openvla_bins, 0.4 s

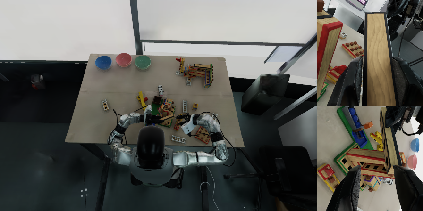R 115 88 1012, -77 6 64, -39 -83 -40, 39. L 20 86 1041, 100 6 1, -2 46 -89, 31. Camera 1139, 2 -48 -88

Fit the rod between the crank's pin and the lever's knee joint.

121 129 133 131 130 124 126 132 135 133 128 135 133 0
